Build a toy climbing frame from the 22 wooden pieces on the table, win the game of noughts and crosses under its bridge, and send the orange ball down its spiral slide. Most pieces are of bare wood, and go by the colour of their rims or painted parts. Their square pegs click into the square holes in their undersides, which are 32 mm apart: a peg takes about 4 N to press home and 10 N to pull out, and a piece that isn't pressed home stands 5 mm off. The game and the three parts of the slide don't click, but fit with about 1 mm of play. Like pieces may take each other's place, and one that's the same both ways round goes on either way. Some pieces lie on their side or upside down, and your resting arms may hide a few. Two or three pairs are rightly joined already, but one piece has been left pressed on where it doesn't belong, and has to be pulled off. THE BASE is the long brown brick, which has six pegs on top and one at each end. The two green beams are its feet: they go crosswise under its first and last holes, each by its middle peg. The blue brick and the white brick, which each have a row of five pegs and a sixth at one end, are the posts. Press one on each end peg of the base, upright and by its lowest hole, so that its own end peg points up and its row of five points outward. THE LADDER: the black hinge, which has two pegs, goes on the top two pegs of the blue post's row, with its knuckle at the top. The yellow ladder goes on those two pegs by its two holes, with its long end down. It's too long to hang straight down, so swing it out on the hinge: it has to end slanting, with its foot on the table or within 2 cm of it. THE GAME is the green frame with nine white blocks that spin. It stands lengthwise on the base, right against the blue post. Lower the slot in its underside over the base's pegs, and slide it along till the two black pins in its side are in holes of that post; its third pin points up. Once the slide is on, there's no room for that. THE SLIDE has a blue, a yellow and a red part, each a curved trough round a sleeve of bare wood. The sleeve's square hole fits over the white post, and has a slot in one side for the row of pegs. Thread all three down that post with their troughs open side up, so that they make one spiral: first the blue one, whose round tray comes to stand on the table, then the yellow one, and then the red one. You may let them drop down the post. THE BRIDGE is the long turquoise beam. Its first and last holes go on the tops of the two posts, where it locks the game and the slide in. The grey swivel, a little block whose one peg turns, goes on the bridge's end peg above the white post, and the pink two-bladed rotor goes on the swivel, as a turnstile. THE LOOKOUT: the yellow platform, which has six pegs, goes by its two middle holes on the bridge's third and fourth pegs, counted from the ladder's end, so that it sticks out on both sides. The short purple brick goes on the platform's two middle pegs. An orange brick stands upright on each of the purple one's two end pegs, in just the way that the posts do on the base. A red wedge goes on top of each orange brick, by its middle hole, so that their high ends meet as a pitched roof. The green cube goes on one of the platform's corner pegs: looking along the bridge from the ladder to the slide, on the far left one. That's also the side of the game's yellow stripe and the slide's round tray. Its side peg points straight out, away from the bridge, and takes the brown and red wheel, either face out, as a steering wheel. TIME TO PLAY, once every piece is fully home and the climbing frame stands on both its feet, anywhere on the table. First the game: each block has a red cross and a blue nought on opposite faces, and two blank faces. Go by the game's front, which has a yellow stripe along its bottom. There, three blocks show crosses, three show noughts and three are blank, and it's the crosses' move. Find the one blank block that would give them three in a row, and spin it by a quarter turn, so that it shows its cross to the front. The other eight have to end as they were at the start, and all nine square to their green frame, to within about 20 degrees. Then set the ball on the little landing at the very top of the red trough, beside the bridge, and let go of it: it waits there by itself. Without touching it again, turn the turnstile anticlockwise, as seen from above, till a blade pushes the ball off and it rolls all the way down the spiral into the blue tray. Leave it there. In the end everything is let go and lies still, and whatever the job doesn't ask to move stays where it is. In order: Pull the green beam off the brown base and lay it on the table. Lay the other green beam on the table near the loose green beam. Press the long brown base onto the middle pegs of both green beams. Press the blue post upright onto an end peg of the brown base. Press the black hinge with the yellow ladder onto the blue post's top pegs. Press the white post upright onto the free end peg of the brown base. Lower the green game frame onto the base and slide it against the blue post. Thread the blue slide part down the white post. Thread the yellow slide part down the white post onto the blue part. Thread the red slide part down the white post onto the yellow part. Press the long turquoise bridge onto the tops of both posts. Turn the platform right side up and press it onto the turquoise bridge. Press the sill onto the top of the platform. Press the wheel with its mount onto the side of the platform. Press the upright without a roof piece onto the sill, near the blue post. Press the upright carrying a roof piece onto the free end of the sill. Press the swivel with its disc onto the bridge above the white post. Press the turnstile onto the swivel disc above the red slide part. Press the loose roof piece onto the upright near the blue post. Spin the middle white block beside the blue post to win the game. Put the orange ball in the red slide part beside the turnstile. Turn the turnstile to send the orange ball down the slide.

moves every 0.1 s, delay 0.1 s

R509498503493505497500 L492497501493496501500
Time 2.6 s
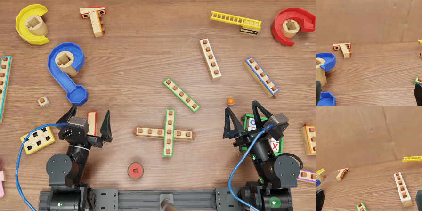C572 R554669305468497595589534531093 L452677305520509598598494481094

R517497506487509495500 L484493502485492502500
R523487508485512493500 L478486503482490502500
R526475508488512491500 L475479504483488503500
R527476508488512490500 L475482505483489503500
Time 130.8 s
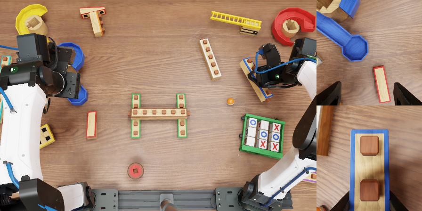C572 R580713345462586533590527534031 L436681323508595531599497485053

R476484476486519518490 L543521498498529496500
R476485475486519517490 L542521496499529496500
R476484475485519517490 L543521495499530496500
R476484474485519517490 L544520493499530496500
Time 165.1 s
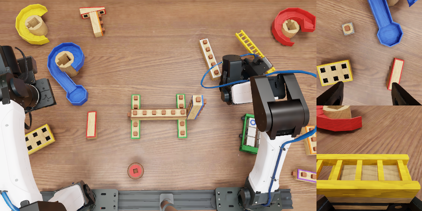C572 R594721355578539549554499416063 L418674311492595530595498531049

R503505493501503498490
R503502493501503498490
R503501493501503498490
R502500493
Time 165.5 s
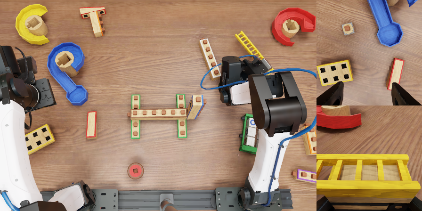C572 R594722355578538549553500415063 L418674311492595530595498531049

R502500494
R502500494
R502500494
R502500494
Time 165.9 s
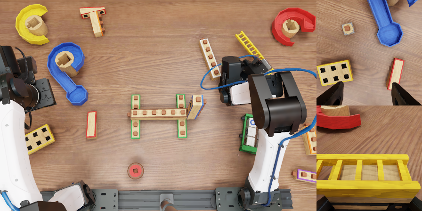C572 R594722355579538549553500415063 L418674311492595530595498531049

R501500495
R501500496
R500500497
R500500498
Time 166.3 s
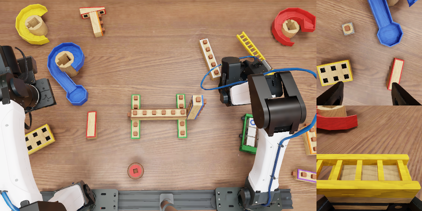C572 R595722354580537547551500414063 L418674311492595530595498531049

hold
hold
hold
hold
R499500500500499501521
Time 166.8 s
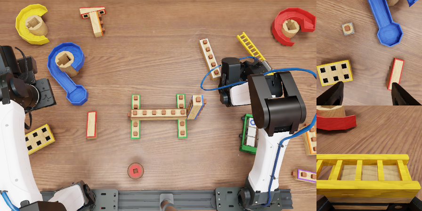C572 R595722353580536547551499414063 L418674311492595530595498531049

R499500500500499501521
R499500500500499501518
R499499502
R499499502
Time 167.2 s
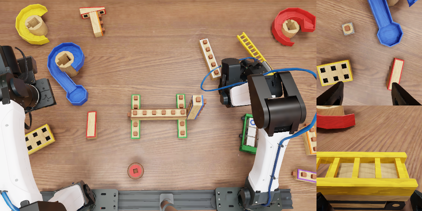C572 R595723353580537547551499414083 L418674311492595530595498531049

R499499502
R491490498
R483481494502500501500
R472467504504497503500
R468454517508495505500
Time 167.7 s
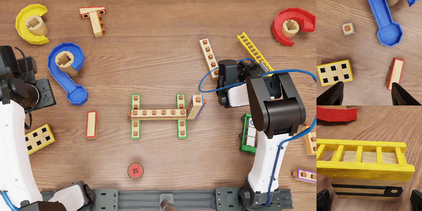C572 R591722351579540547553496415083 L418674311492595530595498531049

R471446529506491505500
R473441540503487506500
R478437542499483506500
R482435541497480505500
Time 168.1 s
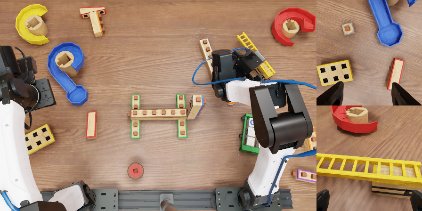C572 R582709357572543554561499421083 L418674311492595530595498531049

R486442535493478503500
R489450530490478501500
R496460524487478499500
R498464521487478498500
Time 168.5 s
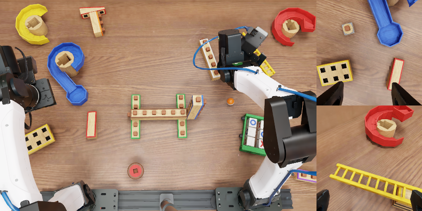C572 R577695365558552562576494435083 L418674311492595530595498531049

R502469517487478497500
R505473515487478497500
R508486512485479497500
R510496510483480497500
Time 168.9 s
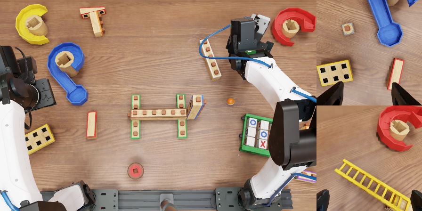C572 R578692368547564561586482453083 L418674311492595530595498531049

R512501508483480497473
R514505507482480498473
R515510503481479499487
R515510502482478500500
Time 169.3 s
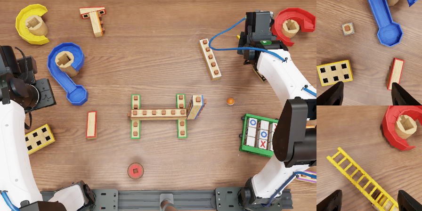C572 R582693367538575554592473473057 L418674311492595530595498531049

R514508501483477501500
R514507500484476502500
R514506499485476504500
R513505497486476505500
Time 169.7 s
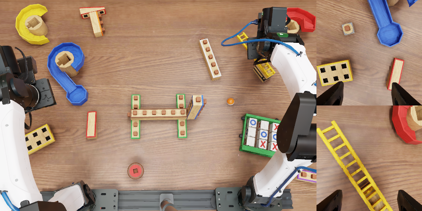C572 R588697364527586543596471497056 L418674311492595530595498531049

R512504496488475507500
R511503495489475508500
R510501493491474510500
R509500492492474512500
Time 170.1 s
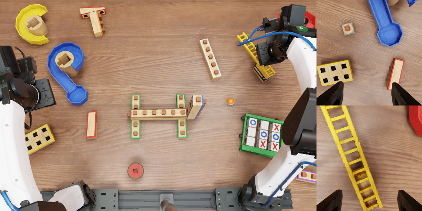C572 R592700359514594531596479521056 L418674311492595530595498531049

R507499491494474514500
R505499492496475514500
R501499497499480511500
R498502503501486507500
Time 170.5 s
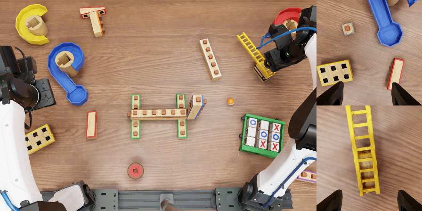C572 R596701353496598521591495541056 L418674311492595530595498531049

R496505507502491505500
R498507506502494504500
R499508506501496503500
R499510505501496503500
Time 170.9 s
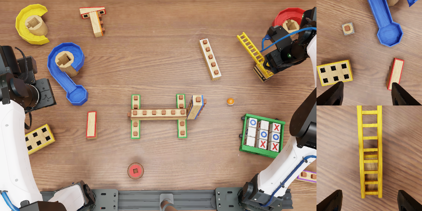C572 R595702353491597521587498548056 L418674311492595530595498531049

R498512503500497503500
R498513502499497503500
R498512500498498503500
R498511499499498503500
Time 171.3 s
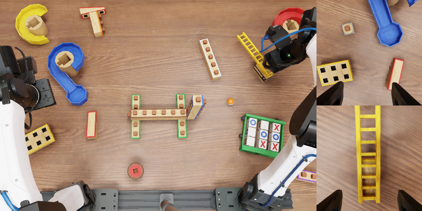C572 R595703354491597522587497549056 L418674311492595530595498531049

R498509499499498503500
R498507499499498503500
R498506499499498503500
R498506499499498503500
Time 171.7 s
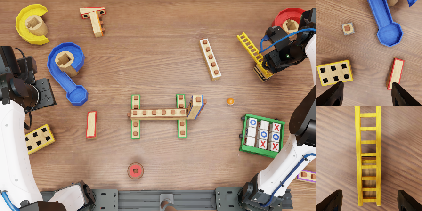C572 R595704354490597522587498550056 L418674311492595530595498531049

R498505499499498502500
R500504499
hold
hold
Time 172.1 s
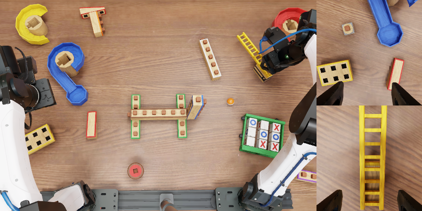C572 R594706354488597521586500551056 L418674311492595530595498531049

hold
hold
hold
hold
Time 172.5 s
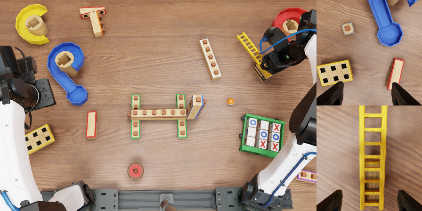C572 R594706354488597521586500551056 L418674311492595530595498531049

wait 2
R501509502
R501517503
R501517503
R500518501
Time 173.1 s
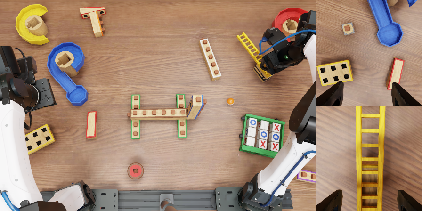C572 R594708355488597521586500551056 L418674311492595530595498531049

R499515503
R499514503
R498510501
R497509501
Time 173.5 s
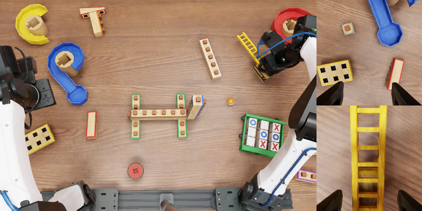C572 R594713356487597520586500551056 L418674311492595530595498531049

R497508502
R497510503
R496511502
R496511502
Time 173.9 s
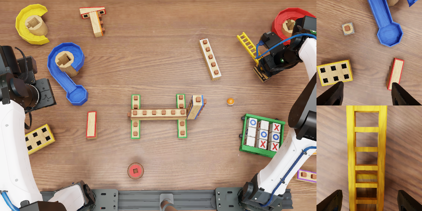C572 R595715356488597521586500551056 L418674311492595530595498531049

R496508501
R497505501
R497503501
R497502502
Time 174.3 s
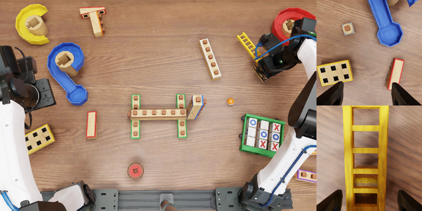C572 R595717356487597520586500551056 L418674311492595530595498531049

R497502502
R498502500
R498502500
R498501500
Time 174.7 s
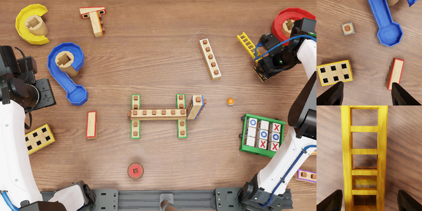C572 R595717356488597521586500551056 L418674311492595530595498531049

R498500501
hold
hold
hold
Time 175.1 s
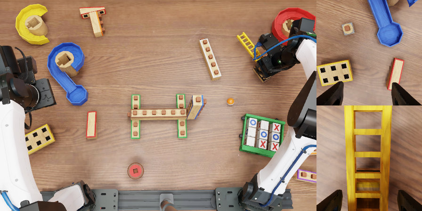C572 R594718356487597521586500551056 L418674311492595530595498531049

hold
R501500500500501500460
R501500500500501500460
R501499500500500500466
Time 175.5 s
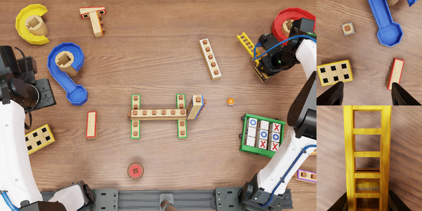C572 R594718356488597521586500551033 L418674311492595530595498531049

R500499500500500500470
R500499500500500500470
R500499500500500500470
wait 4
R501484503502500500490 L508506506500505498500
R502469505504500499490 L517513511500510497500
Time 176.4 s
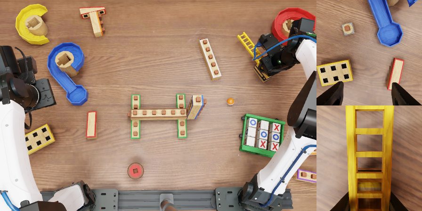C572 R594718356488597521586500551031 L418674311492595530595498531049

R503455509506500499490 L524519515499515495500
R504455513508500498490 L523517512498514495500
R503456506507506501490 L528516515500517494500
R499460491503512506490 L535514520503521494500
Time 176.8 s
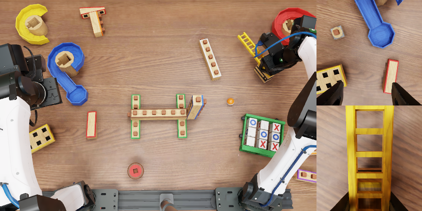C572 R594715355487598517586503550031 L422677314496595530597496524049

R498466491502512506490 L532513516502519494500
R494467489502514509490 L535513515502521493500
R492470483499517512490 L539512517504523493500
R493473486500515510490 L534510514503520494500
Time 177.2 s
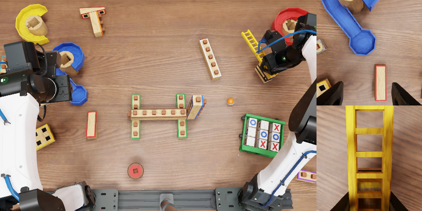C572 R591708351483597516591509540031 L431680320506593535599491506049

R492471486500517510490 L538511511503521493500
R488470483498518512490 L541510513505523493500
R491473487499515510490 L536509509504520494500
R491472488500516510490 L538510507503521494500
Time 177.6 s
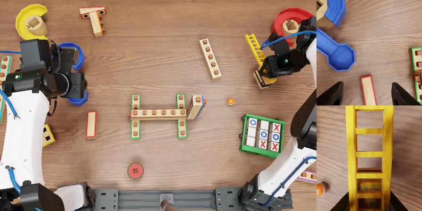C572 R589705345477597512595519526031 L440682324516591539599487489049

R488472484498518511490 L542509508505523493500
R486469479496521513490 L550510507506526492500
R485467479496522513490 L553510504505527492500
R485468479495523514490 L553509501506528492500
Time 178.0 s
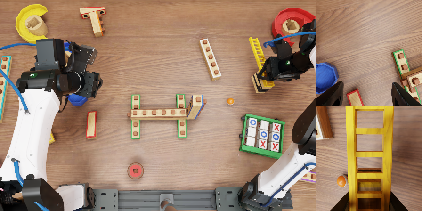C572 R585700338469595509595530506031 L452684328530587540593484466049

R484469479494523514490 L552508500506528491500
R484470480494523513490 L552508496506528491500
R484470480493523513490 L553508494507528491500
R484470480493523513490 L553507491507528491500
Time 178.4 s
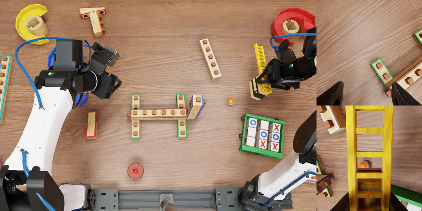C572 R580694330460591505590540482031 L467685329546581538580482443049

R484470480492523513490 L552506488507528491500
R483471480492523513490 L551506486507528491500
R483472480492523513490 L550505483507528490500
R483472480491522513490 L549505480507527490500
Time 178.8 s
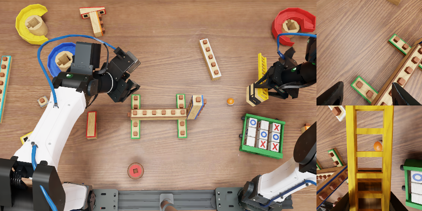C572 R575689323451587503578546458031 L482686328560574531561483423049

R483472481490522513490 L549504478507527490500
R483474482490521512490 L548503475507527490500
R483475483490521512490 L546503474507527489500
R483476483489521513490 L543502471507527489500
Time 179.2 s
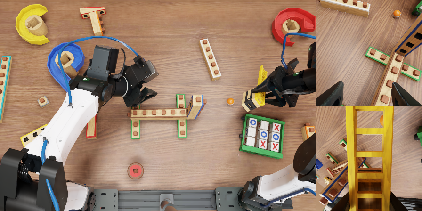C572 R570683316442582501563545437031 L496686323572565522539487409049

R484477484488521513490 L542501470507527489500
R484480487488520514490 L539497470508526489500
R483482489488519514490 L537493470509525488500
R484486492486518515490 L534496479508518490500
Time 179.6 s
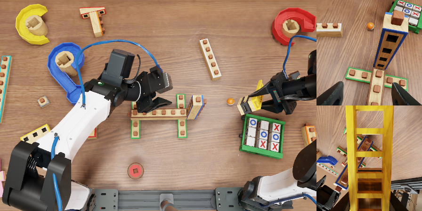C572 R565679310434575499545539420031 L508685316582557510516494401049

R485489494485517515490 L532501488505512493500
R487493499484516516490 L521505491500507497500
R487497502483516518490 L512507492497504499500
R487503506483514519490 L506504494497503499500
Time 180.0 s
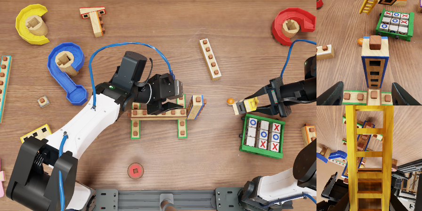C572 R561678307424565497528528408031 L516684314586551505505502400049

R487506509484513520490 L505504495497502499500
R487508511485512520490 L505504495497503499500
R487509512485511521490 L505504495497503499500
R486508512486511519490 L505503495498503499500
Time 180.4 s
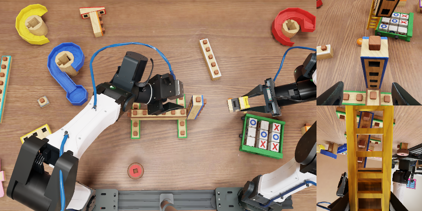C572 R558682309415553494515514402031 L516684314586551505505501400049

R486506512488510517490 L504500496
R488503510491508514490 L502499498
R487499507495506509490
R487496505498504506490
